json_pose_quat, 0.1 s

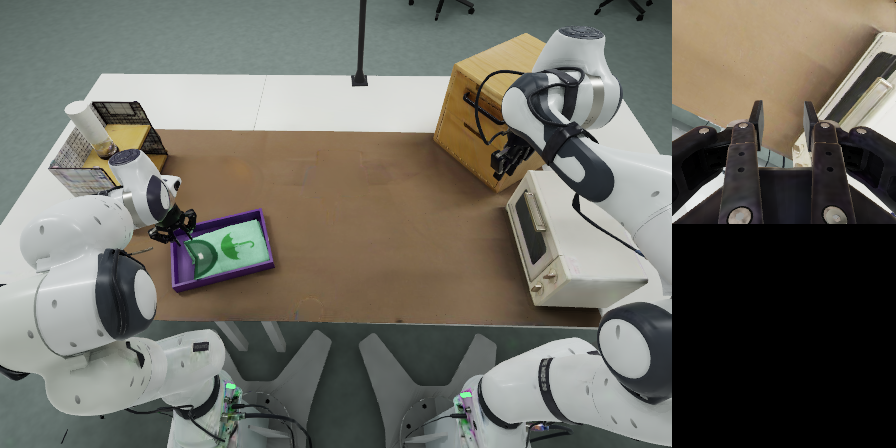R 453 -376 338, 0 0 -100, 51 -86 0, 33. L 399 500 87, -2 -4 -100, 59 -81 2, 34. Camera -165 16 1008, 56 2 -83, 3 -100 -1
{"right": {"position": [0.453, -0.376, 0.338], "rotation": [0.001, 0.964, 0.266, 0.001], "gripper": 0.033}, "left": {"position": [0.399, 0.500, 0.087], "rotation": [0.015, 0.950, 0.311, -0.014], "gripper": 0.034}}

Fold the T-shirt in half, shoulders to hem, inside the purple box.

{"left": {"position": [0.398, 0.502, 0.073], "rotation": [0.001, 0.947, 0.322, 0.000]}}
